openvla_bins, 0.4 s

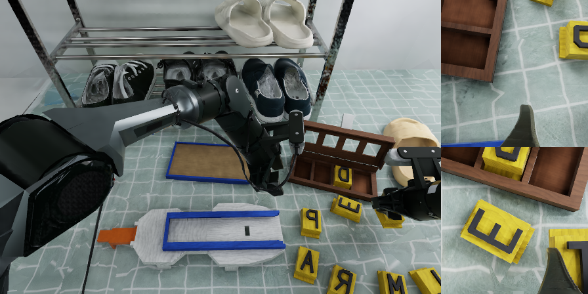R 333 112 530, 1 28 96, 100 -1 -1, 35. L 114 60 544, 51 63 58, -16 73 -66, 58. Camera 527, 0 -69 -72

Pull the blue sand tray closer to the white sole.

125 111 145 127 150 150 0 86 116 145 131 114 134 155
